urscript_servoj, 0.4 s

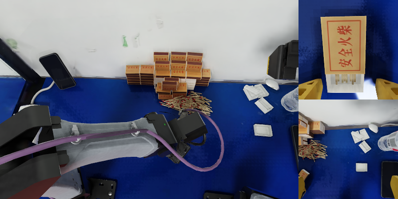R joints -12 76 97 -83 -6 -10, 272 -268 304, 48 1 -88, 0 -100 -1, 93. L joints -61 94 49 -32 -6 -24, 165 -30 14, 20 -14 -97, -59 -81 0, 55. Camera 18 -7 630, 44 10 -89, 11 -99 -6
servoj([-0.2073, 1.3284, 1.6976, -1.4521, -0.1096, -0.1755]) # right
rq_move(0) # right
servoj([-1.0579, 1.6446, 0.8601, -0.5621, -0.1028, -0.4180]) # left
rq_move(104) # left

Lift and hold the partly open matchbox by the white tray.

servoj([-1.0579, 1.6446, 0.8588, -0.5603, -0.1028, -0.4180]) # left
rq_move(132) # left
